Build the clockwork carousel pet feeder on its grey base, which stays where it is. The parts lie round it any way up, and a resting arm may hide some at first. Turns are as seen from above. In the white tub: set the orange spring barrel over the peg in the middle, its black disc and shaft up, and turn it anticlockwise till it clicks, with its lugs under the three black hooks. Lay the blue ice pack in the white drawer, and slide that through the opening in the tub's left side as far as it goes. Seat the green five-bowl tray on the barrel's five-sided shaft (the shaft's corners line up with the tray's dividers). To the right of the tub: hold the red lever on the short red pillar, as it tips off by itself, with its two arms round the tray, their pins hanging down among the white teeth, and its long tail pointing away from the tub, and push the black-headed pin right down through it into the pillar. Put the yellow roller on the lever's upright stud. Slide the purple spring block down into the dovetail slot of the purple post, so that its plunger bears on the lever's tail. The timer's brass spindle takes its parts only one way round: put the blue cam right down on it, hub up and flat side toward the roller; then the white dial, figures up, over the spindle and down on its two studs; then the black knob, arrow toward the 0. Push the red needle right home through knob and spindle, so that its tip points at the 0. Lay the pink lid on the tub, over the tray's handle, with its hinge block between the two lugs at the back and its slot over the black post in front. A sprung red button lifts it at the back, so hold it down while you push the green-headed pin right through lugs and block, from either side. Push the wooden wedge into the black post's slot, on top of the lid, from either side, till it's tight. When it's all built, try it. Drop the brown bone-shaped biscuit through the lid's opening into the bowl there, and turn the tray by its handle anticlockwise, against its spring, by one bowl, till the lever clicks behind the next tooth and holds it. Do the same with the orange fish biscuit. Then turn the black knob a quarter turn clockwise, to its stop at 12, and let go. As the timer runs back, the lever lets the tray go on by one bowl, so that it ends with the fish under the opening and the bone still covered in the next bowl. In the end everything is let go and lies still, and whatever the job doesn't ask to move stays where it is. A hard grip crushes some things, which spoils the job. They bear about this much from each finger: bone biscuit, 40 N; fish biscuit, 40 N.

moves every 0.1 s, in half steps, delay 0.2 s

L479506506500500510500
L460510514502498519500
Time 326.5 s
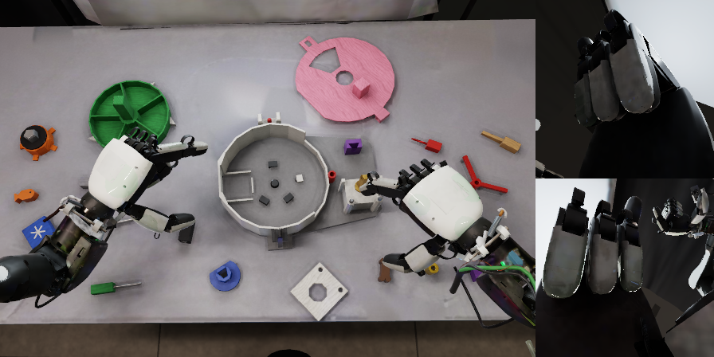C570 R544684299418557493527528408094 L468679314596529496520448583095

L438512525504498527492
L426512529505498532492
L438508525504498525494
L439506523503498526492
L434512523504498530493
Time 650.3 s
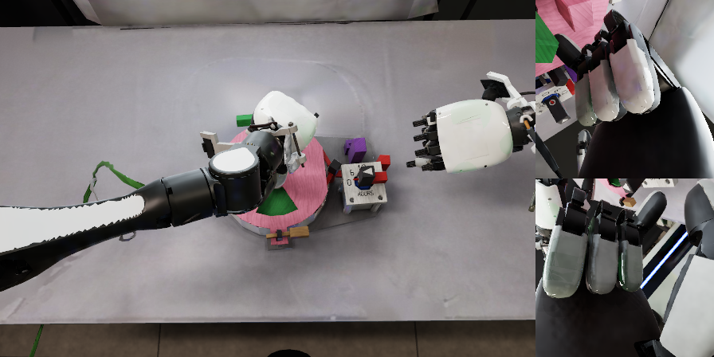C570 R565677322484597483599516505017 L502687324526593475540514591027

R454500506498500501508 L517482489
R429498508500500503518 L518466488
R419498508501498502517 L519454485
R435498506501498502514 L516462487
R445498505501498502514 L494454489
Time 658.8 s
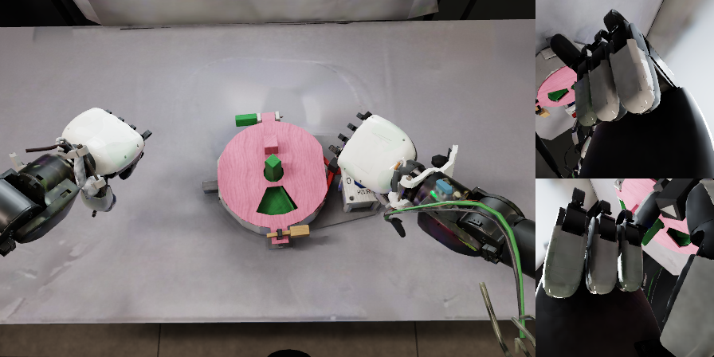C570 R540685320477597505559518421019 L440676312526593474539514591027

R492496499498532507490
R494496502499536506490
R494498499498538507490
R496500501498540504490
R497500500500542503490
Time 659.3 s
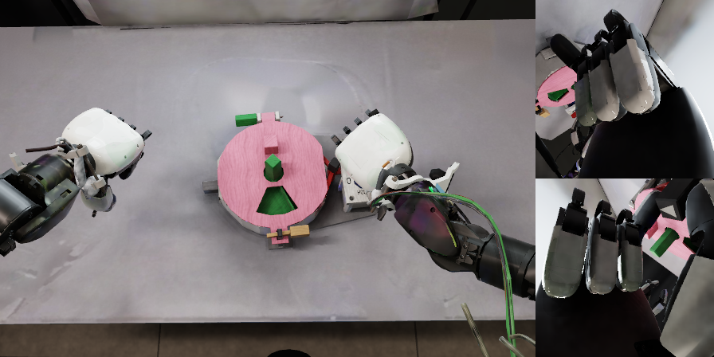C570 R540684320477597509539518409019 L440676312526593474539514591027

R496500498500542503490
R497500500498540501490
R499500498498538501490
R499500498500532500490
R500500500499526498490
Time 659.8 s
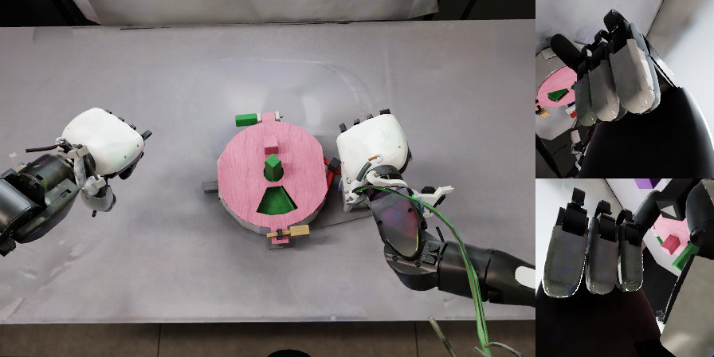C570 R540684320481597515506517402019 L440676312526593474539514591027

R500502500500514500490
R500500500501508502490
hold
hold
hold
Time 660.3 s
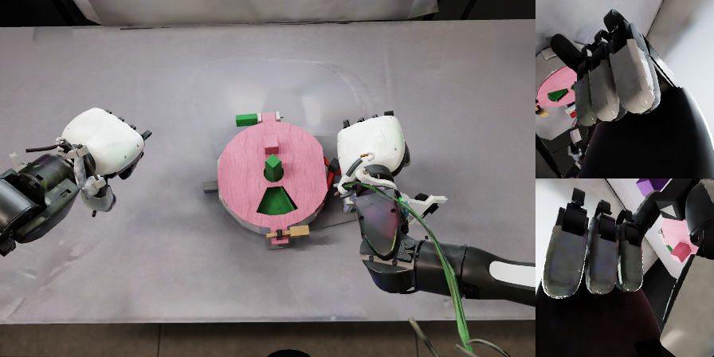C570 R540685320484597518494517402019 L440676312526593474539514591028

R503500500
hold
hold
hold
hold
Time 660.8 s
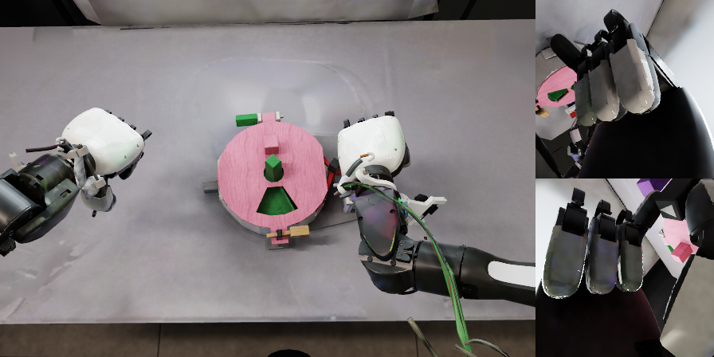C570 R540685320484597518493517402019 L440676312526593474539514591028

hold
R503500500500500500525
R503500500500500500525
R500500500499500498519
R498500501499496498512
R496500501500496500508
R497500500500498500506
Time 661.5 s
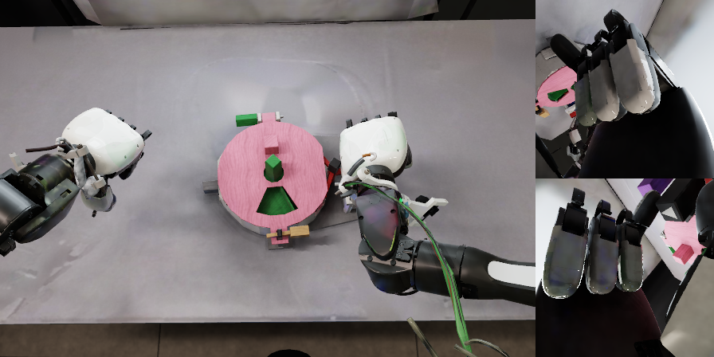C570 R540685319484597518491517402032 L440676312526593474539514591028

R500500500500500500505
R500500500500500500505
R500500500500498500505
R500486500500500500505
R503472500
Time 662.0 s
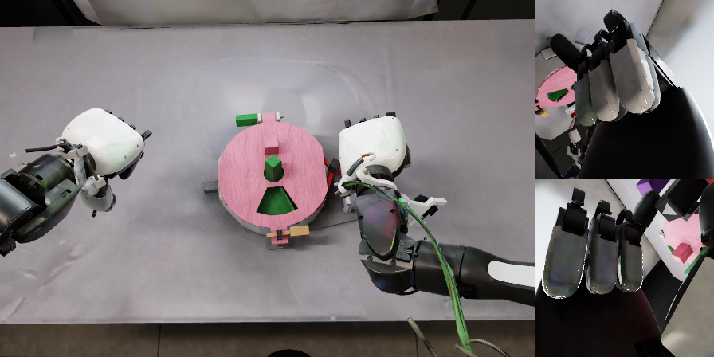C570 R540685320483597518492516402034 L440676312526593474539514591028

R511462501
R522458502
R549470507
R570480510
R557490508
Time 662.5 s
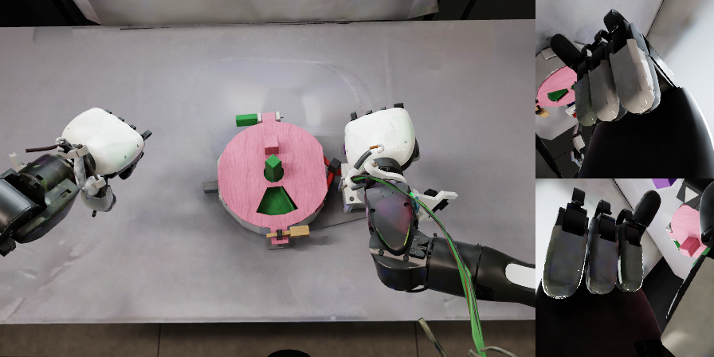C570 R542678320483597518493517402034 L440676312526593474539514591028

R565494507
R567500507
R579502509
R586500508
R575498507
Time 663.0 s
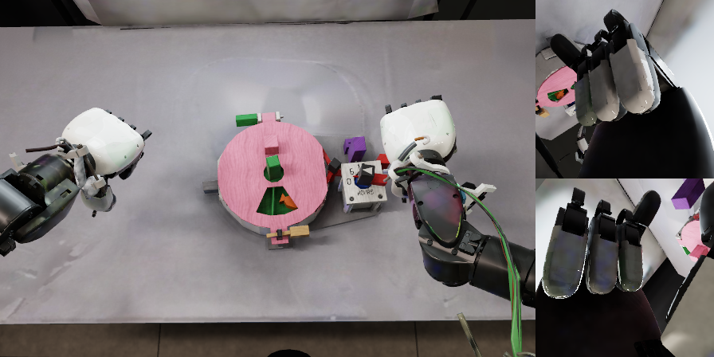C570 R557677322482597517493516402034 L440676312526593474539514591028

R562498504
R549498504
R535500502
R527500501
R521500501
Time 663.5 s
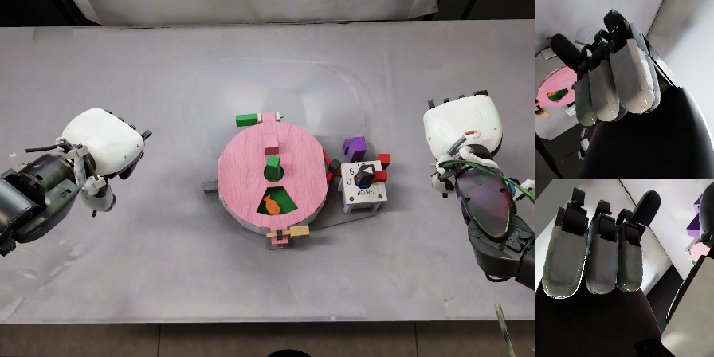C570 R569676323483597518492517402034 L440676312526593474539514591028

R521500501
R521500501
R521500501
R521500501
R518500501
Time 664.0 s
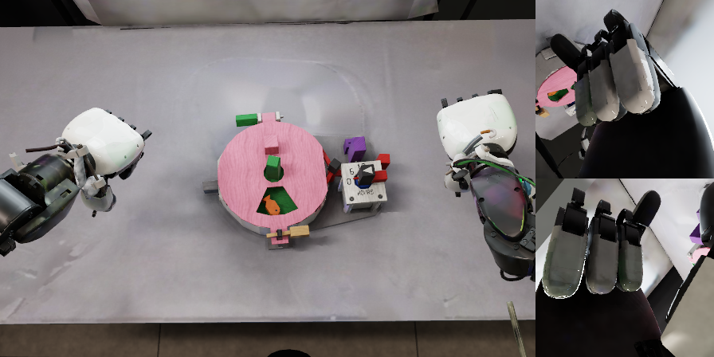C570 R574676323483597518492517402034 L440676312526593474539514591028

R513500500
R506500501
hold
hold
hold
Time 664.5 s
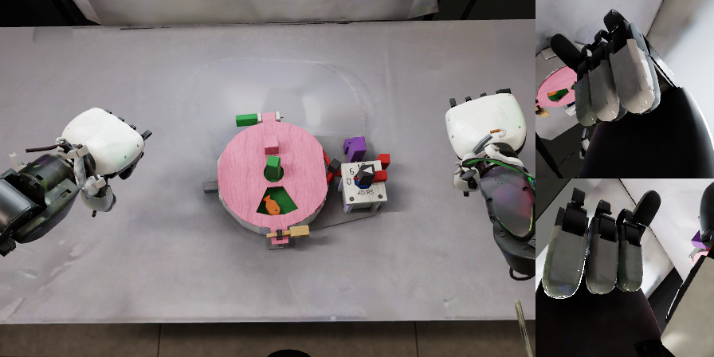C570 R576676323483597518492517402034 L440676312526593474539514591028

hold
hold
hold
hold
hold
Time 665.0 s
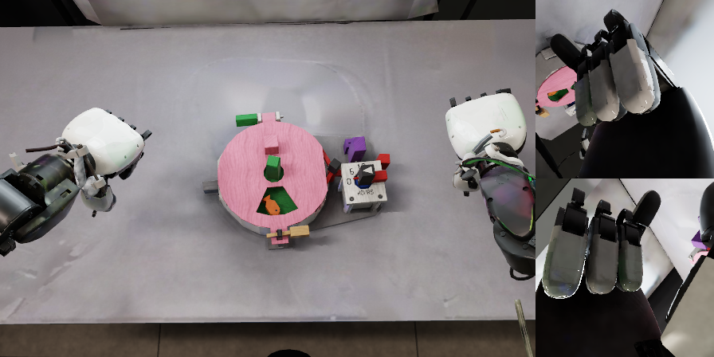C570 R576676323483597518492517402034 L440676312526593474539514591028

hold
hold
hold
hold
hold
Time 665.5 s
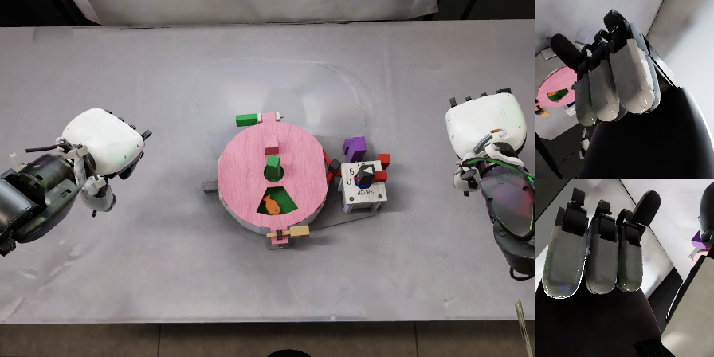C570 R576676323483597518492517402034 L440676312526593474539514591028

done
